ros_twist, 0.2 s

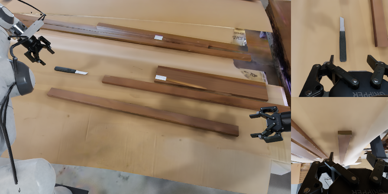R 436 -378 95, 5 74 -67, -100 8 1, 88. L 647 653 97, -2 -51 -86, -100 3 1, 88. Camera 6 -20 812, 56 12 -82, 20 -98 -1

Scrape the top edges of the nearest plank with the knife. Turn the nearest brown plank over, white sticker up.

right_twist: {linear: {x: 0.000, y: 0.000, z: 0.000}, angular: {x: -0.02, y: 0.00, z: -0.01}}
right_gripper: {position: 0.088}
left_twist: {linear: {x: -0.002, y: 0.002, z: -0.004}, angular: {x: 0.02, y: 0.00, z: 0.00}}
left_gripper: {position: 0.088}
